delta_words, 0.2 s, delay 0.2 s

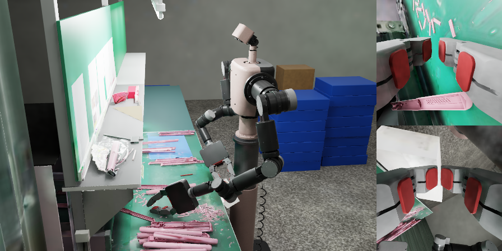R 234 1012 1782, 40 65 -65, 87 -48 6, 9. L -186 1007 1562, -76 53 38, 43 85 -31, 23. Camera 1027, 0 34 94, 100 0 0

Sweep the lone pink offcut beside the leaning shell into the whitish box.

R right 0 tipaway 0 close 1 L right 5 away 12 tipnear 1 cw 1 close 1
